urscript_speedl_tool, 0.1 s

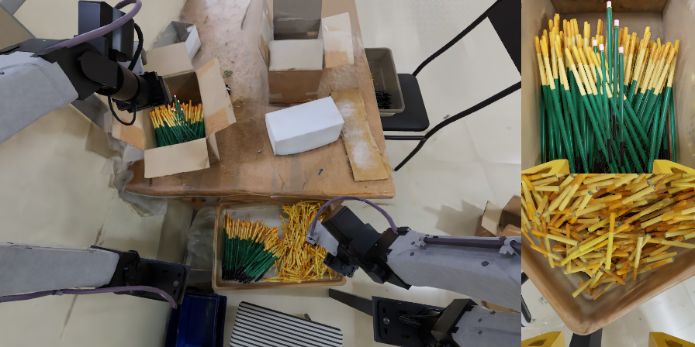R 146 631 52, -16 98 9, 52 1 86, 35. L -286 385 380, -15 82 55, 97 0 25, 35. Camera 653, -7 91 41, 100 8 0

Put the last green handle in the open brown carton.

halt
